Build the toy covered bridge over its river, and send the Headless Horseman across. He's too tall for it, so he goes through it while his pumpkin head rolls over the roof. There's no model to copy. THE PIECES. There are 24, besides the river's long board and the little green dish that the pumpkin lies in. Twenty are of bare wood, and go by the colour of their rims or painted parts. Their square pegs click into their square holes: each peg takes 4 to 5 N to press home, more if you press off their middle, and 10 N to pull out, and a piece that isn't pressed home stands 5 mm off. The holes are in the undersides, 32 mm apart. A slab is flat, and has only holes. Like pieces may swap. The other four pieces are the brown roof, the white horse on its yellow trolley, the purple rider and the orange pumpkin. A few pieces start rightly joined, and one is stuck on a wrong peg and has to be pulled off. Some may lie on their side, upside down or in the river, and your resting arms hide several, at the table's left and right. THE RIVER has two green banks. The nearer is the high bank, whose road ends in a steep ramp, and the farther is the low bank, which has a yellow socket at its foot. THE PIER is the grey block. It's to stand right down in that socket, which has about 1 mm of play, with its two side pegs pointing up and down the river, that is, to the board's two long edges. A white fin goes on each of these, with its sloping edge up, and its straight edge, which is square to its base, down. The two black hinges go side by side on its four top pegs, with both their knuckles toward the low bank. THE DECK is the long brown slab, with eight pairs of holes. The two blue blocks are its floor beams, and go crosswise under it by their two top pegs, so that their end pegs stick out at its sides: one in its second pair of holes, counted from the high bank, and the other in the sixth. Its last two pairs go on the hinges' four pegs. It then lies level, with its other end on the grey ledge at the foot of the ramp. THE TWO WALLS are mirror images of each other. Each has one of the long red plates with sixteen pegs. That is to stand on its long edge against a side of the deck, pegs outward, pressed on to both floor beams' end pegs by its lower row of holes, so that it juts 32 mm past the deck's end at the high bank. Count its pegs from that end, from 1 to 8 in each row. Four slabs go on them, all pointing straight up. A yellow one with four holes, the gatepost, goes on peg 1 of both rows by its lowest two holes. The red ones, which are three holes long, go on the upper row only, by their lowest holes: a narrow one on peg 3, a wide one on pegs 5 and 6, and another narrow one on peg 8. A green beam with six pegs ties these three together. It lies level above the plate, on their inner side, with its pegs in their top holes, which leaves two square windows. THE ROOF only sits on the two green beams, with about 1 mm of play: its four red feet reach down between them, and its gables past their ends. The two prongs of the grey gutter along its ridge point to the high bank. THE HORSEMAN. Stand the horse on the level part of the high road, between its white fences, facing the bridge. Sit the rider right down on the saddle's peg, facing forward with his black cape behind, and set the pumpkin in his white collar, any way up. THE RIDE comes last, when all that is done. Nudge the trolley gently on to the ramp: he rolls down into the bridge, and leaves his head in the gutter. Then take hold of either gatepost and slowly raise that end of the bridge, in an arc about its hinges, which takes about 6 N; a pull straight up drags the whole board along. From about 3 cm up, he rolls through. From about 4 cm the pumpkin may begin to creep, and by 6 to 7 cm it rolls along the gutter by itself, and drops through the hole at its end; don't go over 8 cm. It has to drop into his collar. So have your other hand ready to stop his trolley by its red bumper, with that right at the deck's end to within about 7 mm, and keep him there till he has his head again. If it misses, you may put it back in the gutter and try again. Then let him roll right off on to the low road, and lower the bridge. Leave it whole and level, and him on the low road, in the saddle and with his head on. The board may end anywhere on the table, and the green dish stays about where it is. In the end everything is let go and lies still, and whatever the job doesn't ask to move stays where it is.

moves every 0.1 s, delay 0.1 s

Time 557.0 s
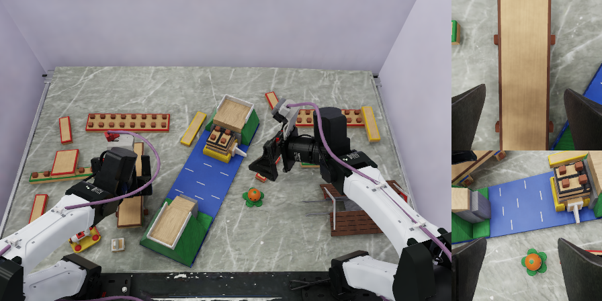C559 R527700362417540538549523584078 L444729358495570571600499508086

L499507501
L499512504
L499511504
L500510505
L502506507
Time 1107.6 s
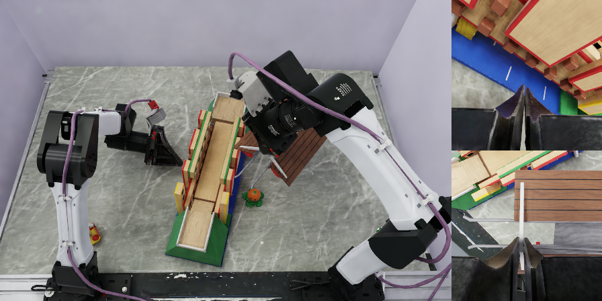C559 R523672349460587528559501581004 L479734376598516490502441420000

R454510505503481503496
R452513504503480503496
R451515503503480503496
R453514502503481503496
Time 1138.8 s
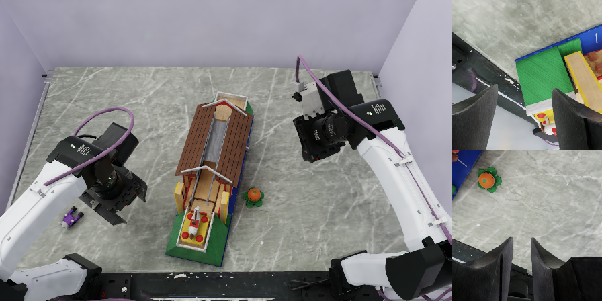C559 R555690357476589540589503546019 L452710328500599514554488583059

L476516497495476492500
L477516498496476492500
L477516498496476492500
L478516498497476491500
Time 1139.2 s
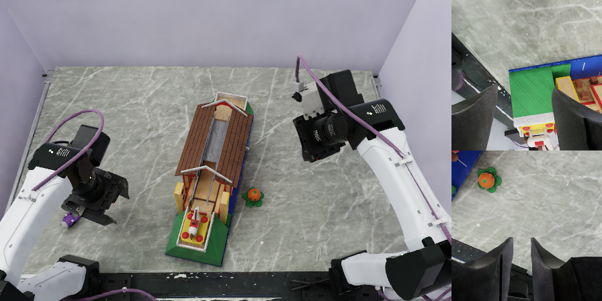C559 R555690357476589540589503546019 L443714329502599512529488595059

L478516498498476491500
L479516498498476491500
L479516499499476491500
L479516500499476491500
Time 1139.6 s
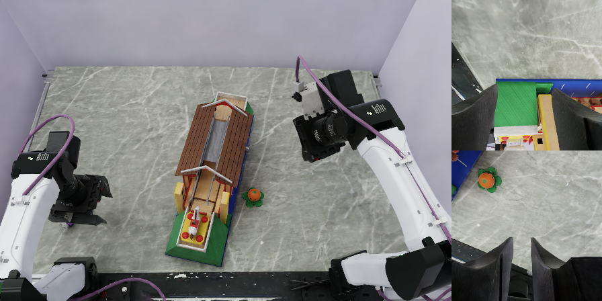C559 R555690357476589540589503546019 L434718330504599512502488599059

L480516500499475491500
L480516501500475491500
L480517501500475491500
L480518501500475490500
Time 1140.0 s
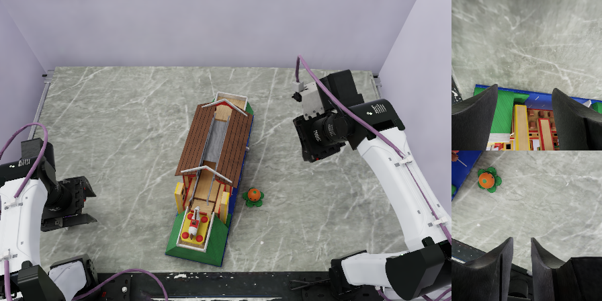C559 R555690357476589540589503546019 L425721332505599514475488596059

L480518502500475490500
L480518503500475490500
L480518503501475490500
L480518503501474490500
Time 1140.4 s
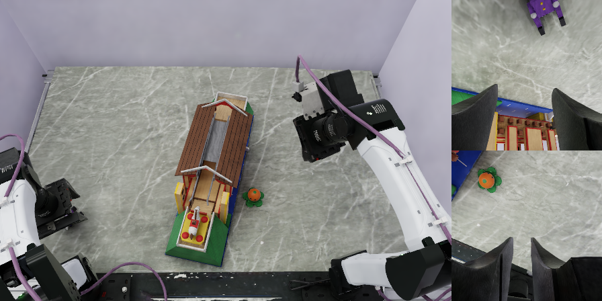C559 R555690357476589540589503546019 L417725333507599515450490586059

L481518503502473490500
L482517503503475491500
L485515504503478491500
L488513503503482492500
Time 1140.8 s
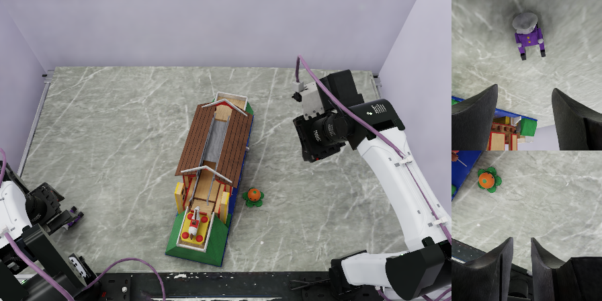C559 R555690357476589540589503546019 L408730334507598518429492570059

L495510502503488493500
L501511499502492494500
L506513497501494494500
L508515495499495493500
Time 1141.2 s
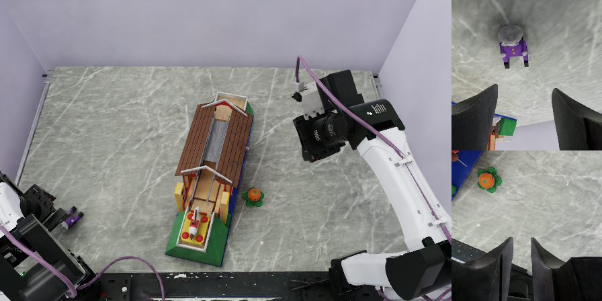C559 R555690357476589540589503546019 L405732336506598521423491563059

L508515495499495493500
L508515495499496493500
L508515494499496493500
L508513494500496493500
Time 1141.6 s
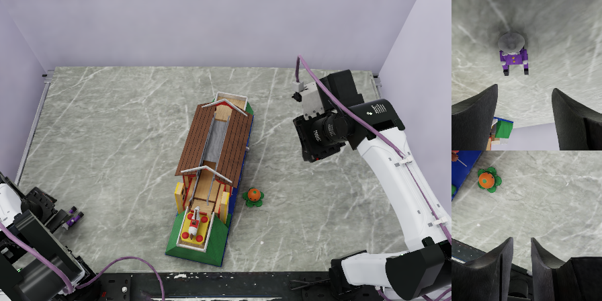C559 R555690357476589540589503546019 L405735335507598520421493561059

L509510494500497494500
L509507495500498494500
L510505496500498494500
L510505495500498494500
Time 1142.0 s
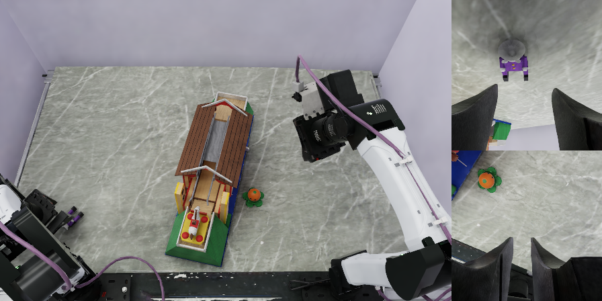C559 R555690357476589540589503546019 L404736335508598520420494560059

L510504495500498494500
L509504495500499495500
L506502497500499497500
L504501498
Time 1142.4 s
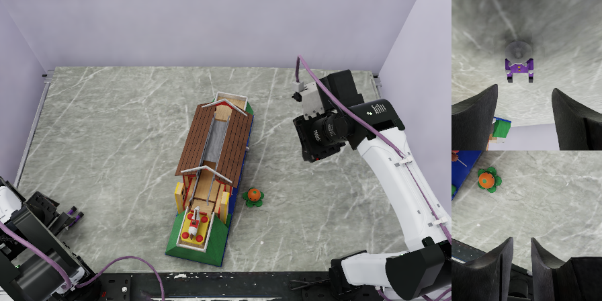C559 R555690357476589540589503546019 L406737334511597520419497559059

L503500498
hold
hold
hold
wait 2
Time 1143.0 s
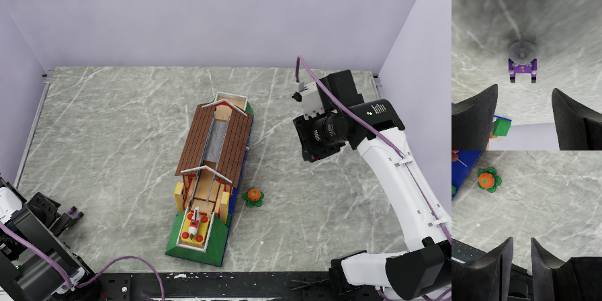C559 R555690357476589540589503546019 L407737334512597521419497558059

hold
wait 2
L500504499
L501507498
L502512500
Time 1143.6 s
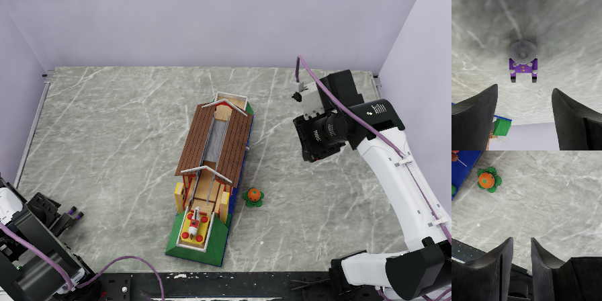C559 R555690357476589540589503546019 L408738333512597520419498558059

L501514502
L498513505502501501500
L496510506
L496509507
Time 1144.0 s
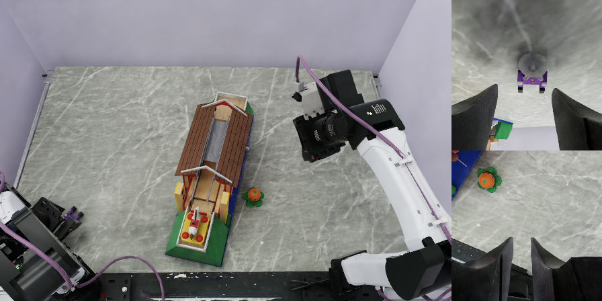C559 R555690357476589540589503546019 L409741332513597519418500558059

L496509506
L497511506
L498512505
L498511506
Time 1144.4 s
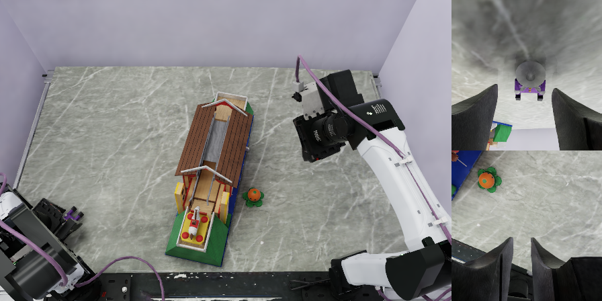C559 R555690357476589540589503546019 L408744333513597519418499558059

L498507506
L498504506
L498502506
L499502505
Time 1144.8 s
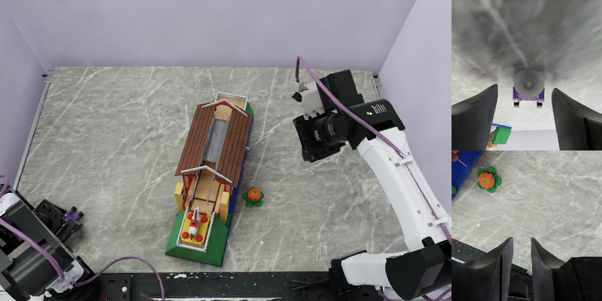C559 R555690357476589540589503546019 L408745333512597520418498558059

L500502504
L500502503
L500501502
hold
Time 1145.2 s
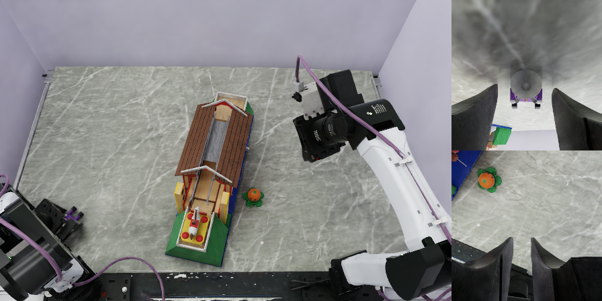C559 R555690357476589540589503546019 L408746334512597520419498558059

hold
hold
hold
L501500500500500500460
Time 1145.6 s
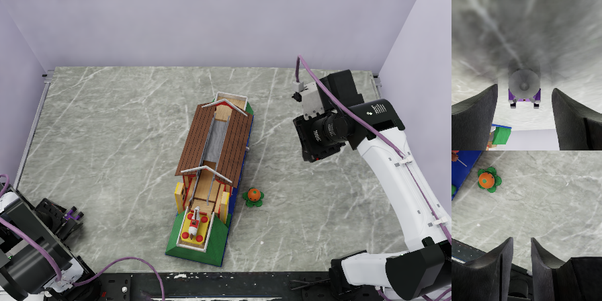C559 R555690357476589540589503546019 L408746334512597521419498558059

L501500500500500500460
L501500500499500500460
L500500500500500500468
L499500500500500500468
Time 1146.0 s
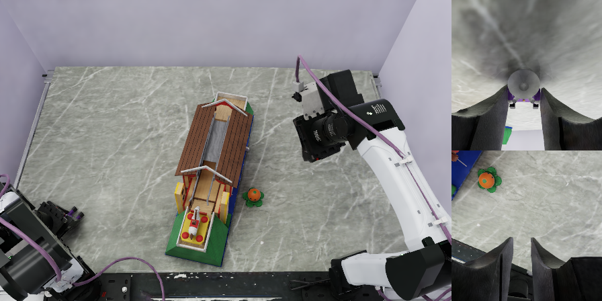C559 R555690357476589540589503546019 L408746334512597521419498559033

L499500499500500500468
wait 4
L502489496498500499490
L504478492495501499490
L499473495495506506490
L492470501496511514490
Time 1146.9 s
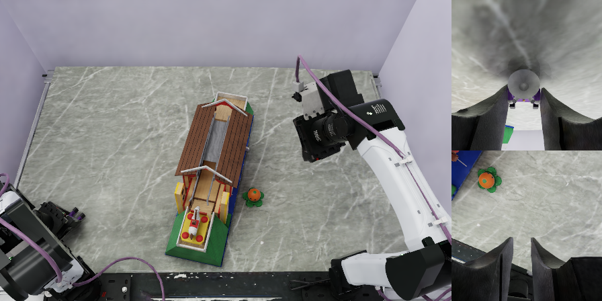C559 R555690357476589540589503546019 L409743333514597518419500559033

L490478504495516519490
L491484504494519521490
L490488503493520521490
L488488504494520523490
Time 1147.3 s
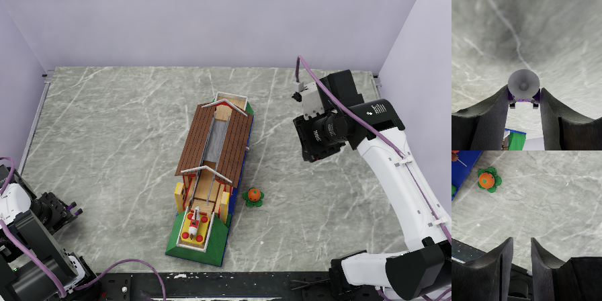C559 R555690357476589540589503546019 L408739335501599513431492572033

L486487505495519524490
L486487506495519525490
L485487507496519525490
L484486509496519526490
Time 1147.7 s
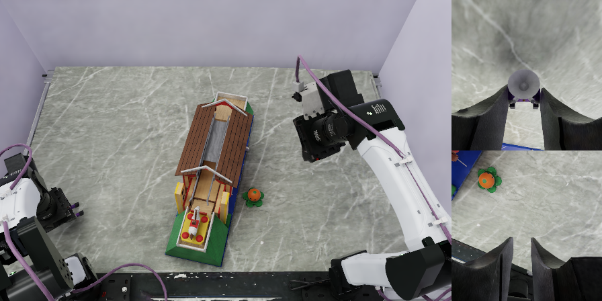C559 R555690357476589540589503546019 L409738335487599508449486585033

L482486511497519526490
L481485514499518527490
L481484516500518528490
L482484516501518528490
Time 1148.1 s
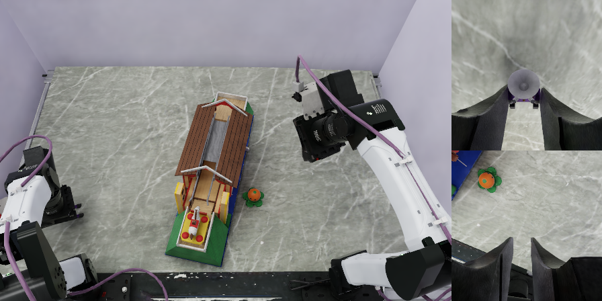C559 R555690357476589540589503546019 L407738336470595507469484594033

L483484515500517529490
L483486513500516529490
L484488511499516529490
L484488510500515529490
